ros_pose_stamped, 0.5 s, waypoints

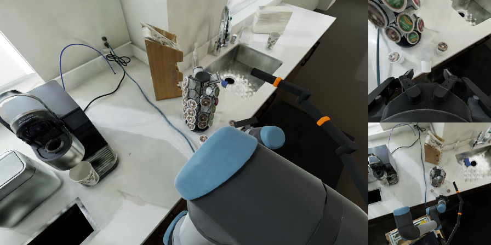R 192 -486 88, 40 -31 -86, -61 -80 0, 85. Camera 151 1 817, 33 -47 -82, -81 -58 0
pose: {position: {x: 0.1917, y: -0.4861, z: 0.0884}, orientation: {x: 0.915, y: -0.309, z: 0.247, w: 0.085}}
gripper: {position: 0.0849}

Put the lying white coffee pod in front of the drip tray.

pose: {position: {x: 0.2178, y: -0.4934, z: 0.0304}, orientation: {x: 0.915, y: -0.310, z: 0.247, w: 0.082}}
